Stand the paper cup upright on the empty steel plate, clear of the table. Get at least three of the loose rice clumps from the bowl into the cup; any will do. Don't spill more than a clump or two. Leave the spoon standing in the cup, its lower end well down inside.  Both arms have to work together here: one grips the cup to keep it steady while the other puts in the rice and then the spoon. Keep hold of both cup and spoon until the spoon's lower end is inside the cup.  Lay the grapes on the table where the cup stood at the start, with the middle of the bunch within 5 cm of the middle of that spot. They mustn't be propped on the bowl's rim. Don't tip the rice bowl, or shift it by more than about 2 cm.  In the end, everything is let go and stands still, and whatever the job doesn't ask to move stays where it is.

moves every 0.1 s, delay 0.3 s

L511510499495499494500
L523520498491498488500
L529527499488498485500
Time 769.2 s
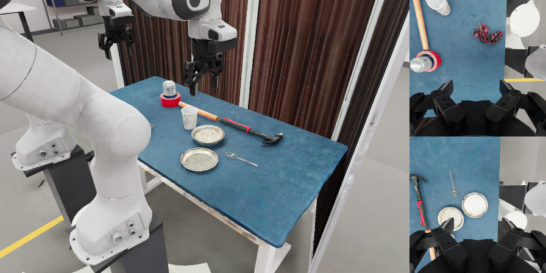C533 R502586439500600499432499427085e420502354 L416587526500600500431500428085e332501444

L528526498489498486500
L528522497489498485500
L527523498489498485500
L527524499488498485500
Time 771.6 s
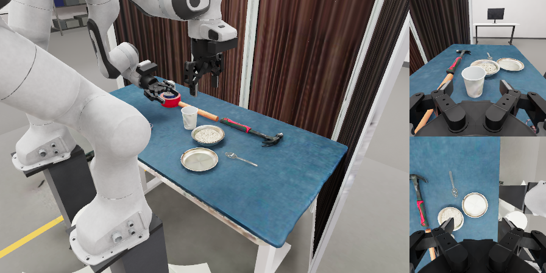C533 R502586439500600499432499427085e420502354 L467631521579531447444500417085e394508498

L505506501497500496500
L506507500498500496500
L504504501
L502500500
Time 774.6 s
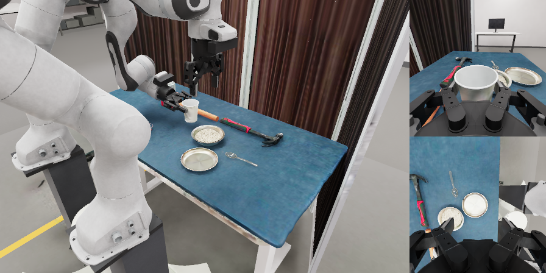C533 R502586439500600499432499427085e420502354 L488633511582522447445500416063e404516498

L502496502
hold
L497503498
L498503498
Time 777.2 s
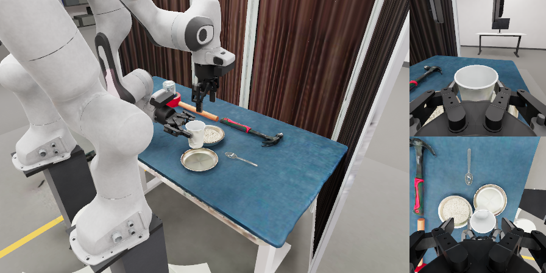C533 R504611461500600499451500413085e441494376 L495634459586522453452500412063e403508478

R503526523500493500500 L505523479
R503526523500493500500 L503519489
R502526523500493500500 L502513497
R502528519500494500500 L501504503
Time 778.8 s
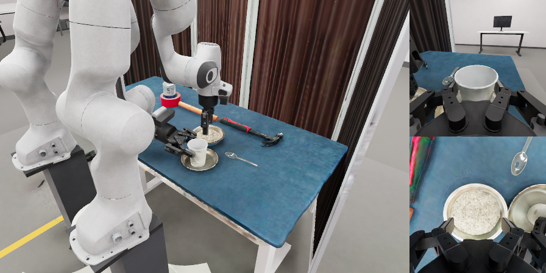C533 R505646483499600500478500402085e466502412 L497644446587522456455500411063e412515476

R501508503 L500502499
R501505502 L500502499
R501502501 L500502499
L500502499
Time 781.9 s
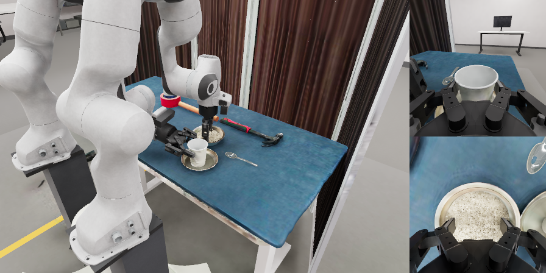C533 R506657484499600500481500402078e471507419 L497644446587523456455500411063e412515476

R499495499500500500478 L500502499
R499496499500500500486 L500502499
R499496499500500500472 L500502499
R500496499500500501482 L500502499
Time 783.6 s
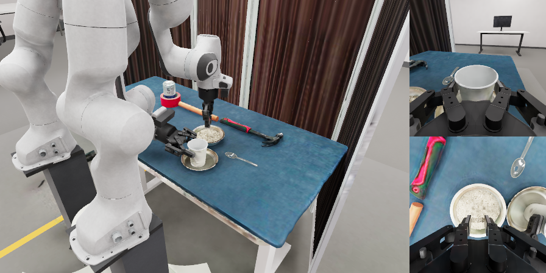C533 R505640484500600500481500402024e463500408 L497644446587523456455500411063e412515476

R500497499 L500502499
L500502499
L500502499
L500502499
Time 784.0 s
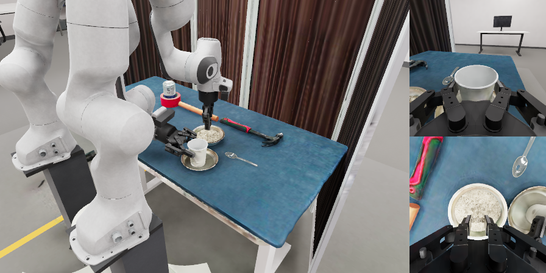C533 R506643484500600500481500402024e464501409 L497644446587523456455500411063e412515476

R497493487500504500490 L500502499
R493487475500508500490 L500502499
R490483466500508500490 L500502499
R491484468500508500490 L500502499
R492486470500509500490 L500502499
R493486470500509500490 L500502499
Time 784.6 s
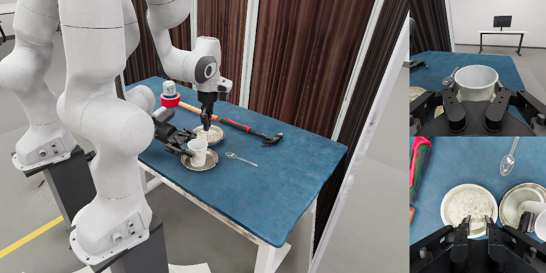C533 R504639478499600500474500403024e461498404 L497644446587523456455500411063e412515476

R491488468501508500490 L500502499
R491490467500508500490 L500502499
R491495466500508500490 L500502499
R492496469500508500490 L500502499
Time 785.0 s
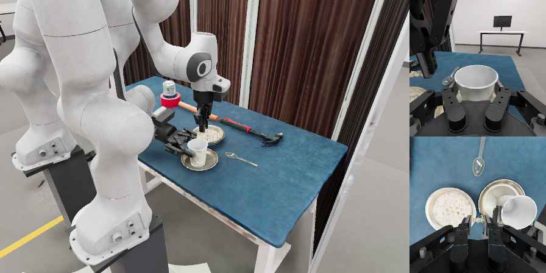C533 R501633465499600500462500408024e453494392 L497644446587523456455500411063e412515476

R495498481501505500490 L500502499
R495502485500504500490 L500502499
R496506486500504500490 L500502499
R496506484500504500490 L500502499
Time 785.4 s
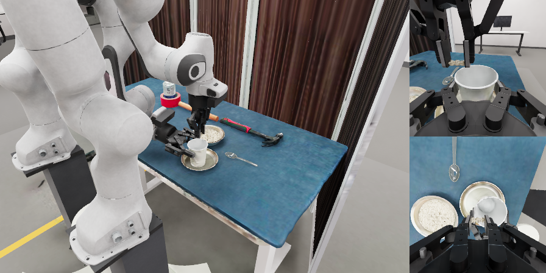C533 R497631452500600500452500412024e445493381 L497644446587523456455500411063e412515476

R498507492 L500502499
R499508498 L500502499
R500511500 L500502499
R500510500 L500502499
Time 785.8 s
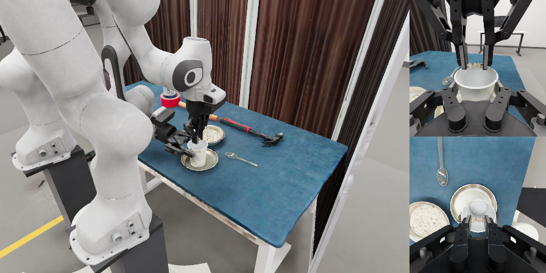C533 R496633446499600500447500415024e443493378 L497644446587523456455500411063e412515476

R500507500 L500502499
R500507500 L500502499
R500508499 L500502499
R501507499 L500502499
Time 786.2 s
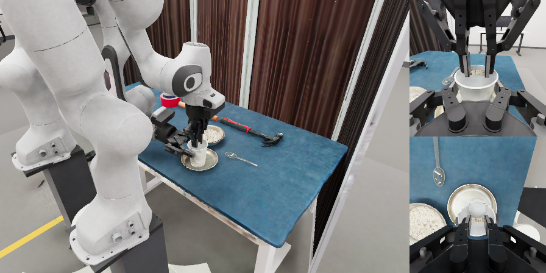C533 R496637446499600500447500415024e445493381 L497644446587523456455500411063e412515476

R501503500 L500502499
L500502499
L500502499
L500502499
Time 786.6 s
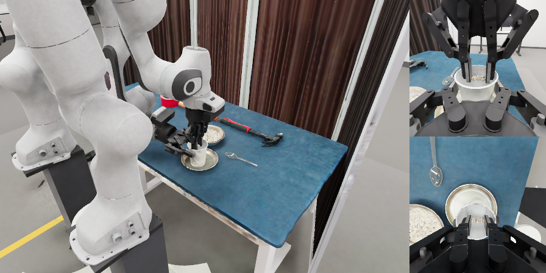C533 R495639445499600500447500415024e447493383 L497644446587523456455500411063e412515476

L500502499
L500502499
L500502499
L500502499
R500500500500500500514 L500502499
R500500500500500500507 L500502499
R500499500500500500507 L500502499
R500498500 L500502500
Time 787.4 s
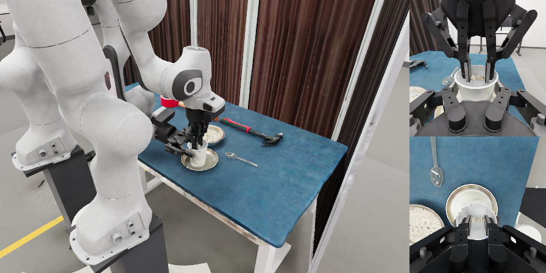C533 R496639446499600500447500415024e447493383 L497644446587523456455500411063e412515476

R503483499501500501500 L500502500
R508468500502500503500 L500502500
R518472500504500507500 L500502500
R524489500505500510500 L500502500
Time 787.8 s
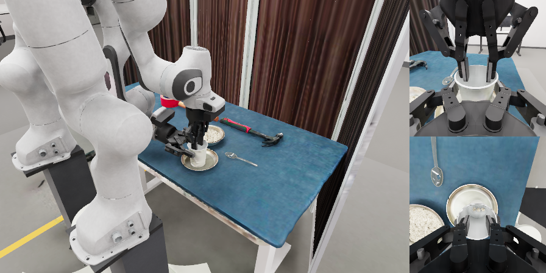C533 R496638446499600500447500415031e446493382 L497644446587523456455500411063e412515476

R530506500506500511500 L500502500
R530507502507500511500 L500502500
R527508504508500511500 L500502500
R526513502507500512500 L500502500
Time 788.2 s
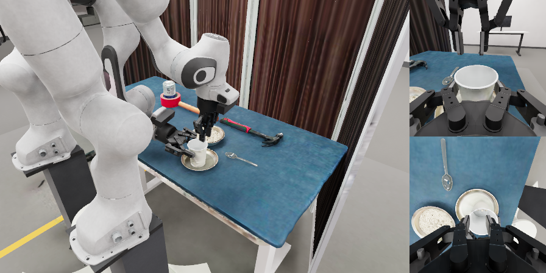C533 R504630445490599506447500415031e446493377 L497644446587523456455500411063e412515476

R526518502507500512500 L500502500
R527517504507500511500 L500502500
R528516503508500511500 L500502500
R527516502507499511500 L500502500
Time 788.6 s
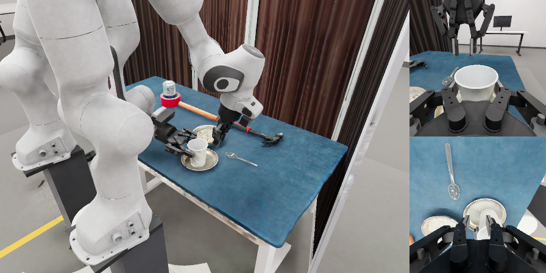C533 R515635445474595516446500416031e459495388 L497644446587523456455500411063e412515476

R528516502507500512500 L500502500
R527516503507500511500 L500502500
R525515503507500510500 L500502500
R521513502506500509500 L500502500
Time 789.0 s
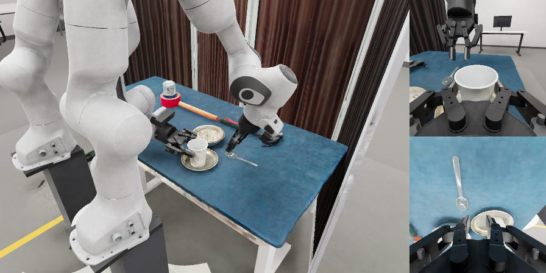C533 R527641445459588525446500416031e474501401 L497644446587523456455500411063e412515476

R516510503505500507500 L500502500
R509505504503500504500 L500502500
R506504503502500503500 L500502500
R506504503503500503500 L500502500
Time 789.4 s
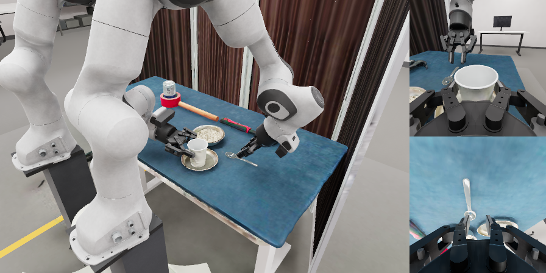C533 R536647445448579533447499415031e487510408 L497644446587523456455500411063e412515476

R509506501503500504500 L500502500
R508506501502500504500 L500502500
R507504503502500503500 L500502500
R506504503502500502500 L500502500
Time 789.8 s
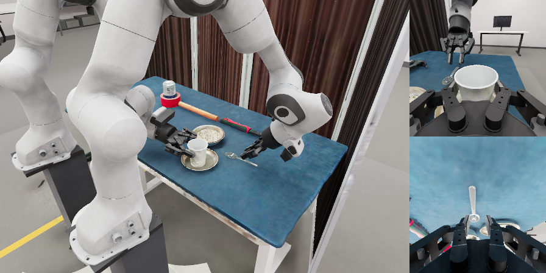C533 R539649445444575535447500415031e492514410 L497644446587523456455500411063e412515476

R506505501502501503500 L500502500
R505504501502501503500 L500502500
R503502503 L500502500
R500500503
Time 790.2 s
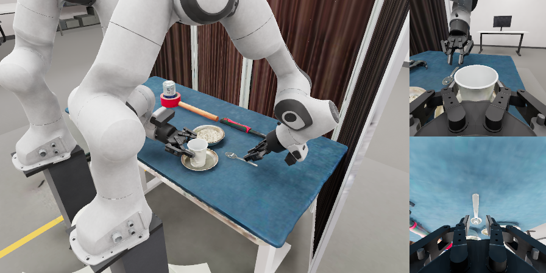C533 R542651445441572537447500415031e497518410 L497644446587523456455500411063e412515476

R499500502 L500502500
hold
hold
hold
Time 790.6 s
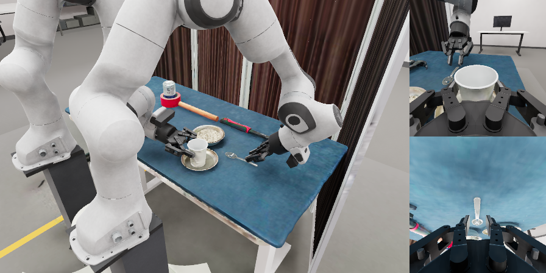C533 R543652446440570538447500415031e499520410 L497644446587523456455500411063e412515476

L500502500
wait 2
L500502500
hold
R501503500
R502505499
R502505499
R503506499
R503507500
R502506500
R501505500
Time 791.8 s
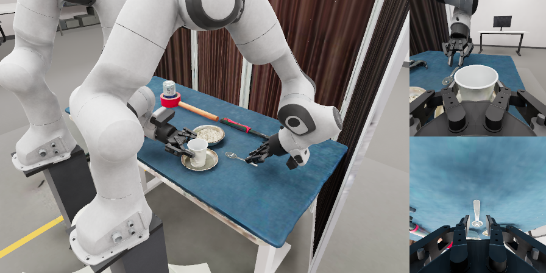C533 R543653445440570538446500416031e499521410 L497644446587523456455500411063e412515476

R502503500
R502504500
R501505500
R501506501
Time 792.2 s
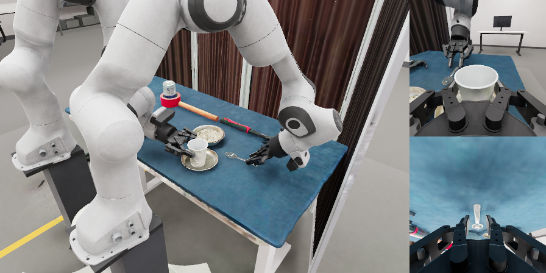C533 R544655445440570538446500416031e500522411 L497644446587523456455500411063e412515476

R501505501
R501505500
R501505500
R501507500
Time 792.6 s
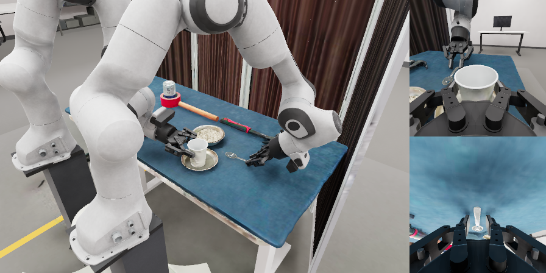C533 R544656445440570538446500416031e501523411 L497644446587523456455500411063e412515476

R500500500
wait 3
R500500500500500500469
R500500500500500500469
R500500499500500500473
R500500500500500500483
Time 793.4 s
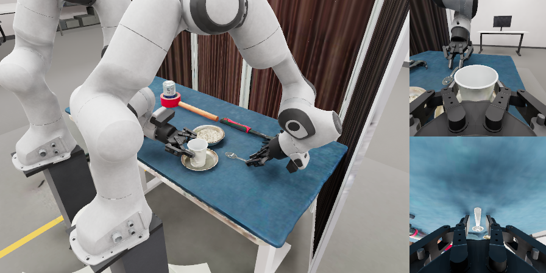C533 R544656445440570539446500416029e501523411 L497644446587523456455500411063e412515476

R497486500498500497492
R493471500496500493493
R488453500492500488493
R485447499490500485493
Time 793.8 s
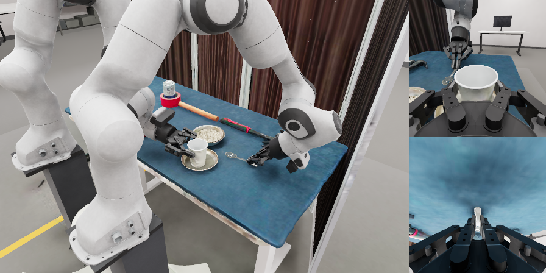C533 R544656445440570538446500416008e499521410 L497644446587523456455500411063e412515476

R490470498494500491493
R495493498
R503510495
R503505500
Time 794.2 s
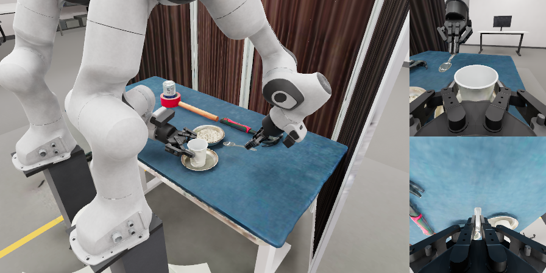C533 R540637446453583531446501416008e484507405 L497644446587523456455500411063e412515476

R501496504
R500498501
hold
hold
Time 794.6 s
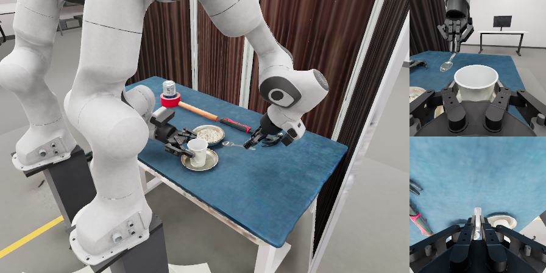C533 R539638445453583530446500416008e482506404 L497644446587523456455500411063e412515476

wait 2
R493489499496500493493
R485477498492499487493
R476468499489499483493
R476470498490500484493
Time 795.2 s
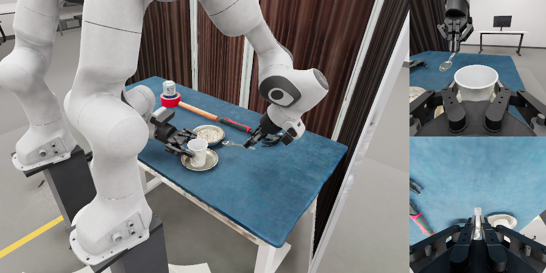C533 R539638445454584529446500416008e480504402 L497644446587523456455500411063e412515476

R482476494490501485493
R481475495490500485493
R479473496490500484493
R478476496490500485493
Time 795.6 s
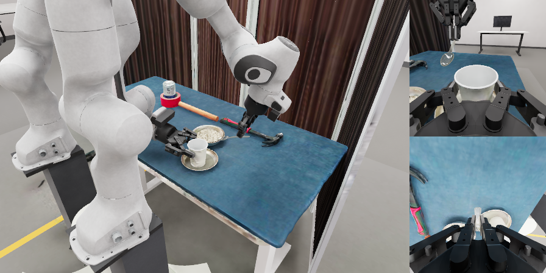C533 R532626445474595517447500415008e463496390 L497644446587523456455500411063e412515476

R476484493491500486493
R475488491492501487493
R471491489492501487493
R470492489492500488493
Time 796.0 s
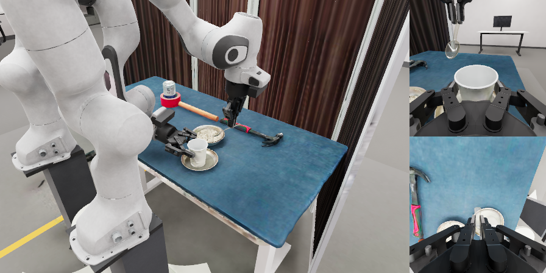C533 R523616444495600503448500415008e448493375 L497644446587523456455500411063e412515476

R473498491493500488493
R477503493494501489493
R484515497494501490493
R489524502495500491493
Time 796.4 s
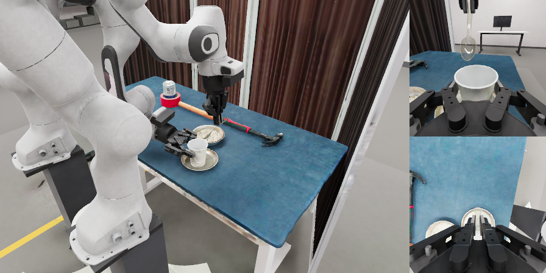C533 R512612440513599491447499415008e435495367 L497644446587523456455500411063e412515476

R494528505496500493493
R495525504498500496493
R497518504499500497493
R499509502
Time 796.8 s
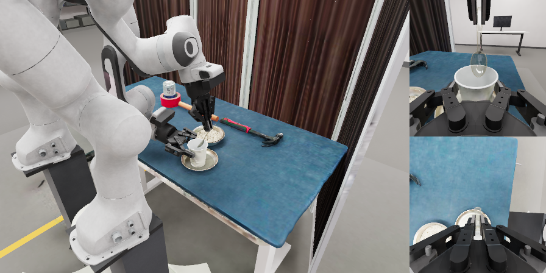C533 R505619440525595483447499415008e431495368 L497644446587523456455500411063e412515476

R498509501
R499508501
R498510501
R498509502
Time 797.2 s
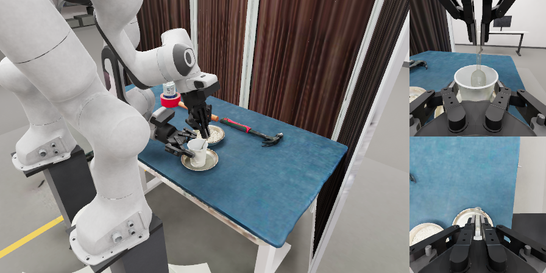C533 R503625441528594481447499415008e434494375 L497644446587523456455500411063e412515476

R499507502
R499507501
R499508501
R499507501
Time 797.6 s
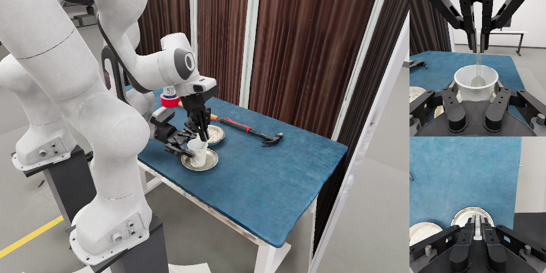C533 R502629441528594481447499415008e436494378 L497644446587523456455500411063e412515476

R499504501
hold
hold
hold
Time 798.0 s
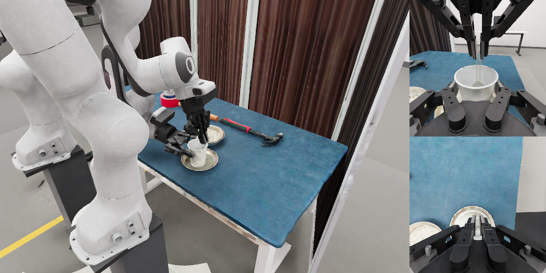C533 R502631442528594481447499415008e438493380 L497644446587523456455500411063e412515476

hold
hold
hold
hold
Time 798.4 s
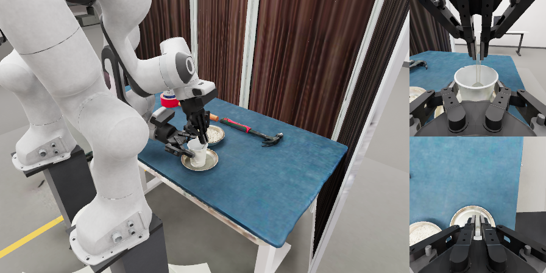C533 R502632442529594482447499415008e438493381 L497644446587523456455500411063e412515476

R500499500500500500518 L500502500500500500522
R500499500500500500518 L500502500500500500522
R500499500500500500517 L500502500500500500522
R499499499500500500508 L501499500500500499515
R501484499 L500495501500500499507
R502469500 L496497502
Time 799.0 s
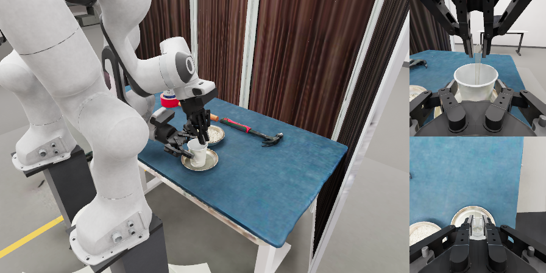C533 R502631442529594482447500415022e438493380 L497645446587523456454500411074e412515476

R502467501 L496497502
R499476501501500504511 L485492507503500507500
R499482501503500508511 L475487512507500514500
R499483502506500510524 L468482516507498518500
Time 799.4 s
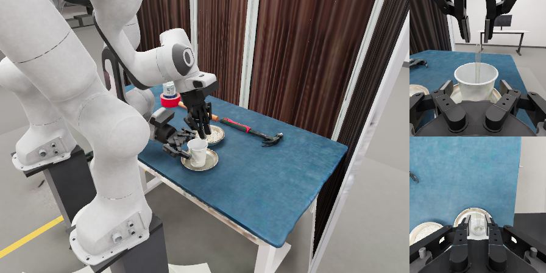C533 R503623442530594482447501415026e433494374 L496645446587523456455500411085e410514476

R496486502506500511516 L471485515504496517500
R493493502506500512529 L471497516502493517500
R495492504507500512520 L472499518500491516500
R496490504508499512529 L471497517500490516500
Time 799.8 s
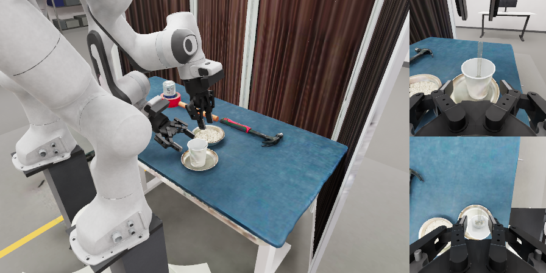C533 R503615443520597488447500415044e430496366 L486641452581543461457499410085e398504473

R495491503507499512519 L470497517500490516500
R497495502504500507516 L471497518500490516500
R499498502501500502510 L472497518499490516500
R498501501 L471498517499490516500
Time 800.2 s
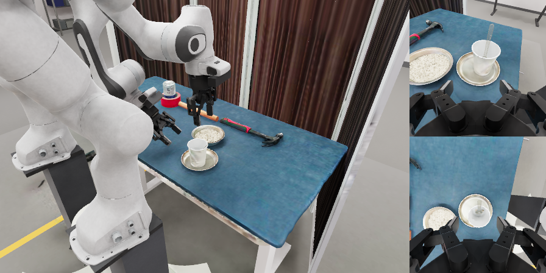C533 R501612444504600498447500415072e432496361 L474642460572563472471490405085e387499470

L471498517500490516500
L471498517500490516500
L471497517499490516500
L471498517499490516500
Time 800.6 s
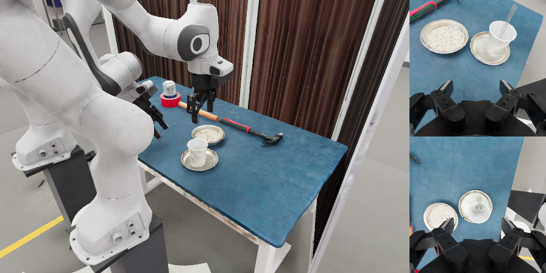C533 R501611444500600500447500415085e433497360 L462641469558579482490485402085e379496468

L469498518499490517500
L467498519500489518500
L463498523500487520500e459494493
L457498525500485523500e454495487
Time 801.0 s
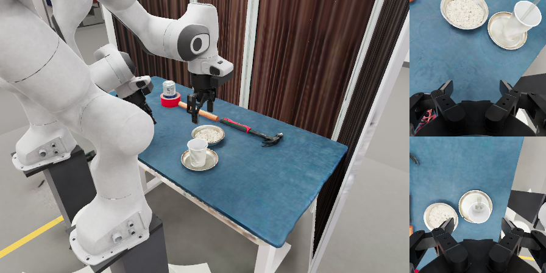C533 R501611444500600500447500415085e433497360 L451641476542590489507484401085e374495466

L451499526500483527500e455497480
L446500527501482529500e461499475
L443502528503482529500e470500473
L445503528504484528500e479501475
